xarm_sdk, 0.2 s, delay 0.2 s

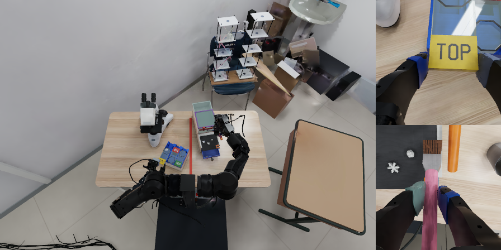R 381 -181 192, -1 0 -100, 17 -98 0, 13. L 210 192 131, 78 -31 -55, -36 -93 1, 46. Camera -167 -11 1354, 47 2 -88, 1 -100 -2
right.set_servo_cartesian([380.6, -181.1, 192.4, -179.8, 0.3, 10.0])
right.set_gripper_position(107)
left.set_servo_cartesian([210.0, 192.2, 130.7, 179.0, -56.8, -20.5])
left.set_gripper_position(390)

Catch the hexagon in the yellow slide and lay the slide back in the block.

right.set_servo_cartesian([380.6, -181.1, 192.5, -179.8, 0.3, 9.9])
right.set_gripper_position(0)
left.set_servo_cartesian([208.5, 199.7, 126.8, 179.5, -55.8, -20.5])
left.set_gripper_position(4)
